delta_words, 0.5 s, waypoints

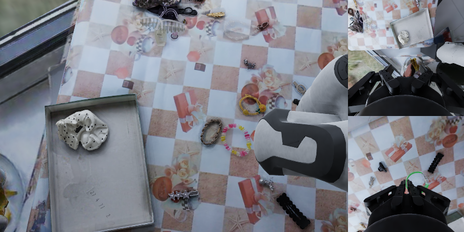R 258 874 264, 0 100 -1, -45 -1 -89, 6. L -334 624 300, -1 100 3, -18 3 -98, 85. Camera 952, 0 94 35, 100 0 0

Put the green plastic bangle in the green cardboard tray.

R left 223 up 9 near 48 cw 5 close 6
